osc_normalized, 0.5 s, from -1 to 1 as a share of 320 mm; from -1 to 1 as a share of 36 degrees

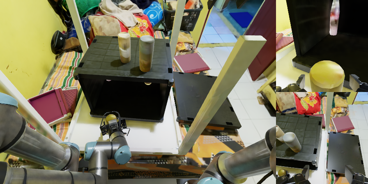R 389 -240 751, 45 -1 -89, 2 -100 2, 73. L 384 145 93, 80 31 -51, 34 -94 -3, 88. Camera -27 -7 907, 62 -1 -79, -1 -100 1

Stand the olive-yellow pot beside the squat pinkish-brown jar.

[0.000, 0.000, 0.000, 0.000, 0.000, 0.000, -0.66, 0.012, 0.005, -0.005, -0.003, -0.001, 0.002, -0.09]
